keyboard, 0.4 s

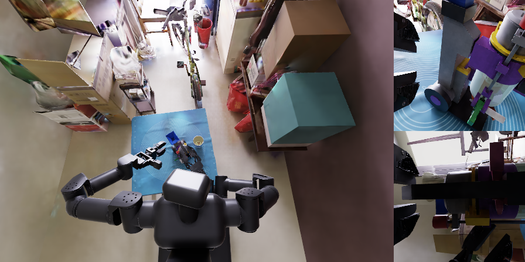R -88 1030 260, -57 -9 82, -82 -2 -57, 28. L -247 1169 319, 50 64 58, -16 73 -66, 29. Camera 1341, -1 94 35, 100 1 0

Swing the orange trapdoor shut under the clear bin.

-
